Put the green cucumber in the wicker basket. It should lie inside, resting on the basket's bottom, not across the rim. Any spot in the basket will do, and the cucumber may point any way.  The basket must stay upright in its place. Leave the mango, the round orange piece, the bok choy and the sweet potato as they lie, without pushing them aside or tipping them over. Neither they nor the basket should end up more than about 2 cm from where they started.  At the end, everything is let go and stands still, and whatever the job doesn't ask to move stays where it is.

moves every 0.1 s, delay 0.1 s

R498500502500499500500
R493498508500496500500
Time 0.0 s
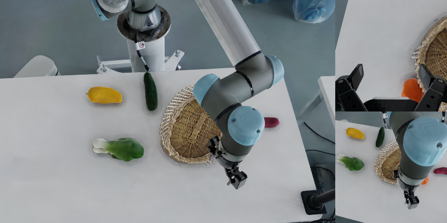C562 R544721313499600494550495414089

R486496516501491500500
R478492526501486501500
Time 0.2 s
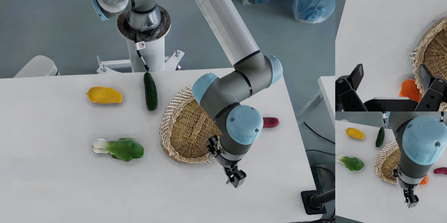C562 R543722315499600494553496415089

R471492534501482501500
R464493543501479501500
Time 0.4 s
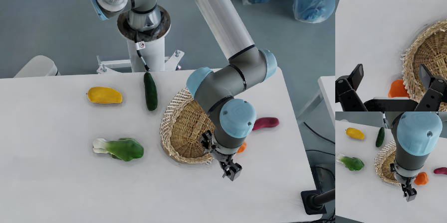C562 R539721320499600495561497421089

R459494551501476500500
R455496558501474501500
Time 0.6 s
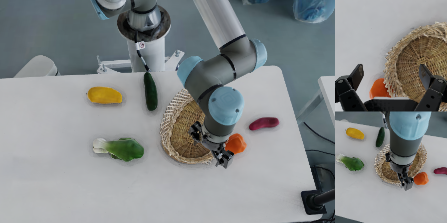C562 R532720328499600496571498429089

R453499564501472501500
R451503568501472501500
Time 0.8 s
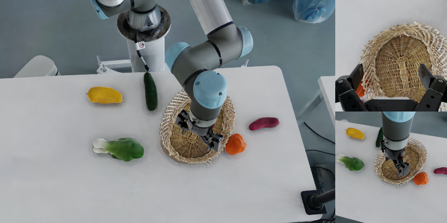C562 R524719339499600496582499442089

R450506572502471500500
R451509573502472500500
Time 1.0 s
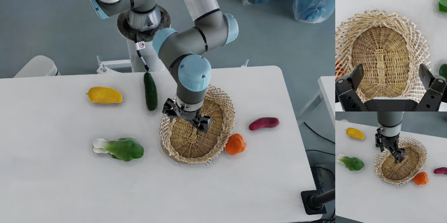C562 R515720352499600497591500458089

R453512572502472500500
R456515569501474500500
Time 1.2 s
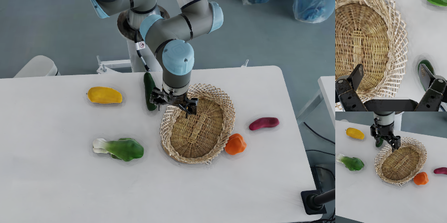C562 R507722366499600499597501475089

R460515563501476499500
R466515556501480499500
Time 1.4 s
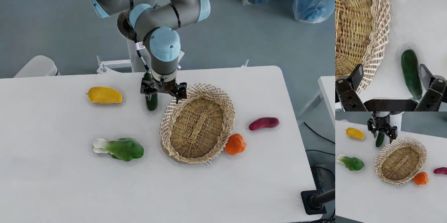C562 R499725378499600499600501491089

R472514546500483500500
R479511535500488500500
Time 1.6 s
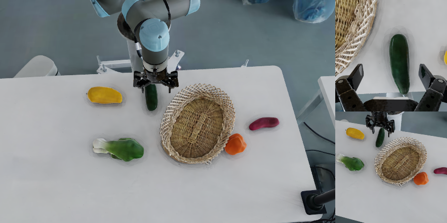C562 R493728388500600500600500503089

R487507521500492500500
R495502509500497500500
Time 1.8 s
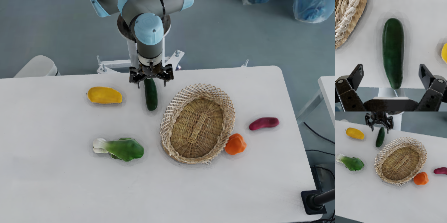C562 R489730394500600500599500511089

R499501502
hold
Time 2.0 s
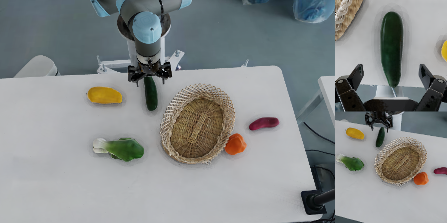C562 R489730396500600500599500513089

hold
hold
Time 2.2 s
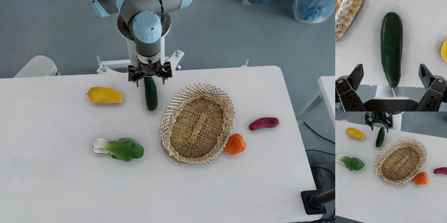C562 R489730396500600500599500513089

R500506501
R500512501
R499516502
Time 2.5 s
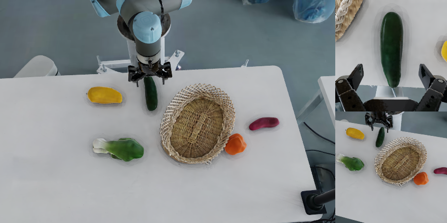C562 R489731396500600500599500513089

R499513501
R499514501
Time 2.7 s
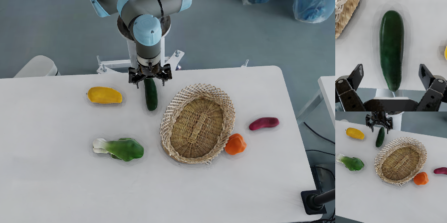C562 R489734396500600500599500513089

R500515500
R500512500
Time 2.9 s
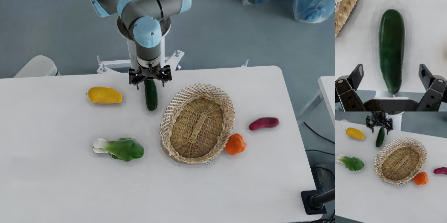C562 R489736396500600500599500513089

R500511500
R500512500
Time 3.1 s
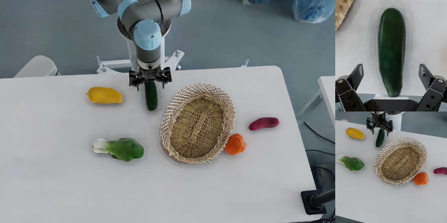C562 R489739396500600500599500513089

R500511500
R500509500500500500488
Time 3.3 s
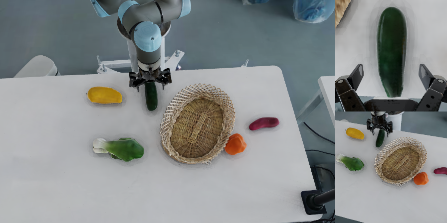C562 R489741396500600500599500513089

R500508500500500500488
R500508500500500500460
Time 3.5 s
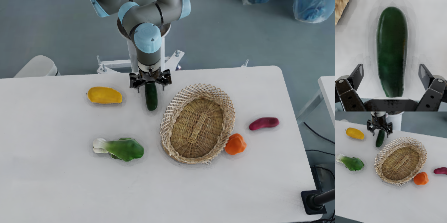C562 R489742396500600500599500513082

R500505500500500500460
R500501500500500500460
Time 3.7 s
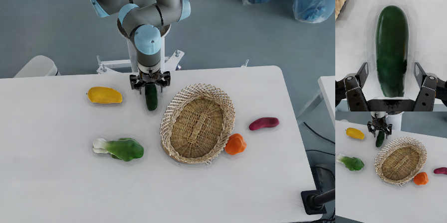C562 R489743396500600500599500513067

R500500500500500500462
R500499500500500500476
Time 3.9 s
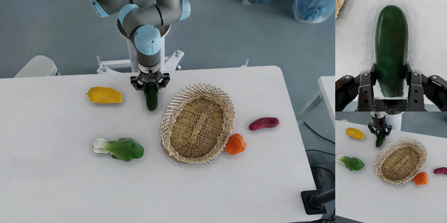C562 R489744396500600500599500513044

R500499499500500500477
R500496499500500500477
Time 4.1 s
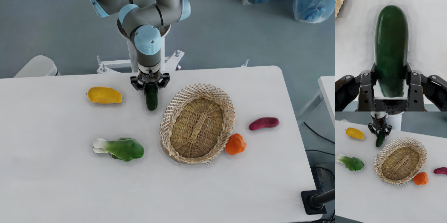C562 R488744396500600500599500513044

R500494499500500500477
R500482500
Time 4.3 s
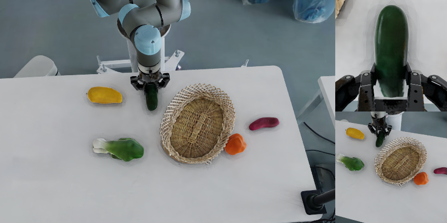C562 R488743396500600500599500513044

R501472499
R506458495500502499490
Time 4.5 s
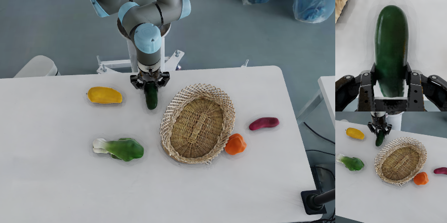C562 R488740396499600500599501513044

R510453491500504499490
R521452482500507500490
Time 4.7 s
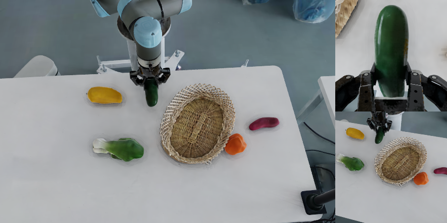C562 R489733395500600500599500511044

R528456476500508500490
R522474481500506500490
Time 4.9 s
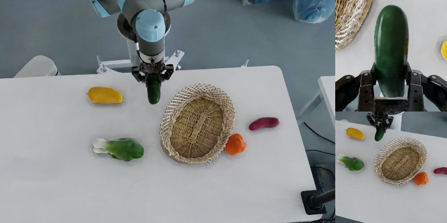C562 R493724392500600500600500507044

R509489492
hold
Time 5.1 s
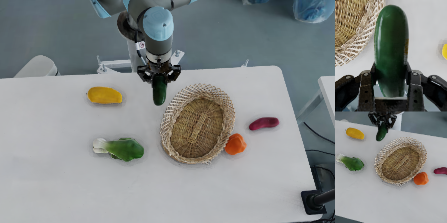C562 R497719389500600500600500503044

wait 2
R507499493500502500490
R525498475500508500490
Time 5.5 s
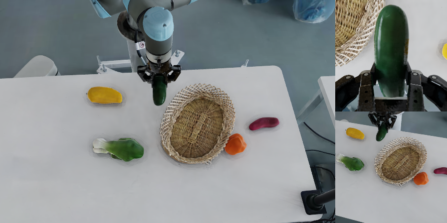C562 R497719388500600500600500503044

R550497452500514500490
R570500437500519500490
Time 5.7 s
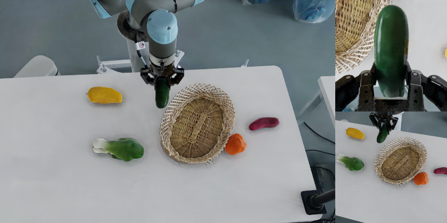C562 R502719383500600500600500497044

R577505435500521500490
R570510445500519500490
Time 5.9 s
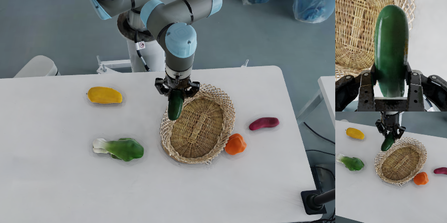C562 R515719371500600500599500485044

R549509463500513500490
R524506483500506500490
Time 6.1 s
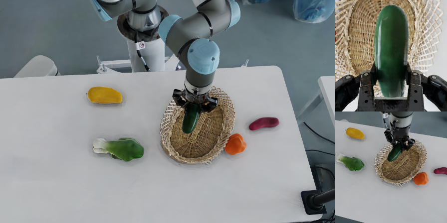C562 R527720362500600500596500474044

R507502496
hold
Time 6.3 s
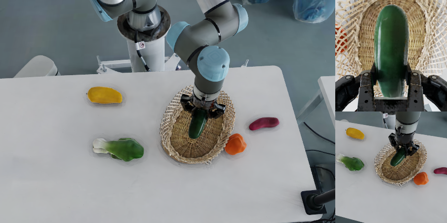C562 R531721359500600500596500471044

hold
hold
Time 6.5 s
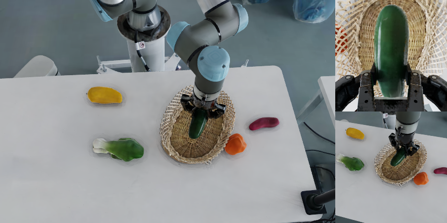C562 R531721359500600500596500470044

hold
R500506500
R500512500
R499517500
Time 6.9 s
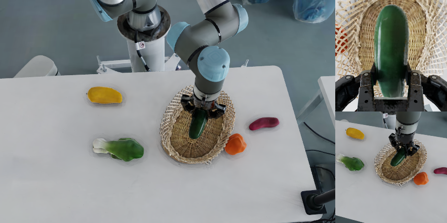C562 R531722359500600500596500470044

R499513500
R499513500
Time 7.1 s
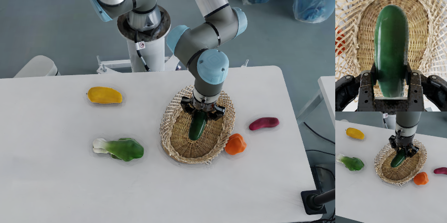C562 R531725359500600500596500470044

R499514500
R499517500
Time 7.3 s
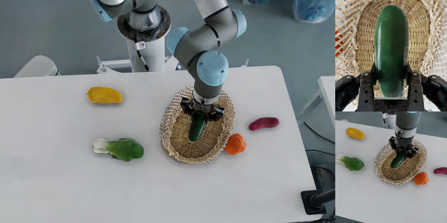C562 R531727359500600500596500470044

R499513500
R499513500
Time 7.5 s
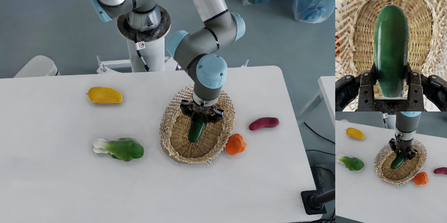C562 R531730359500600500596500470044

R499514500
R499517501
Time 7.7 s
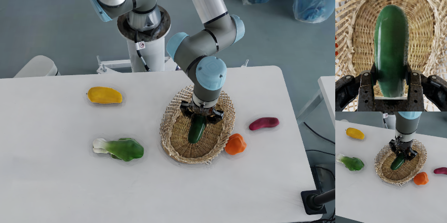C562 R531732359500600500596500470044

R499513500
R500511500
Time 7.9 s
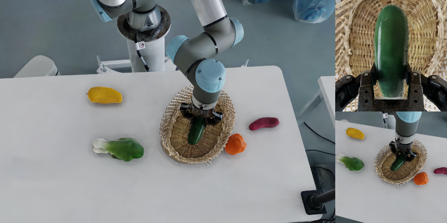C562 R531735359500600500596500470044

R500510500
R499509500
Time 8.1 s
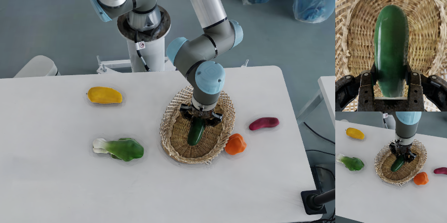C562 R531737359500600500596500470044

R499507501
R500504500500500500529
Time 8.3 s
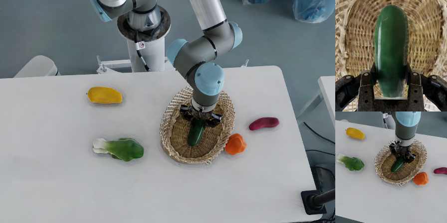C562 R531738359500600500596500470044

R500503500500500501529
R500501500500500501529
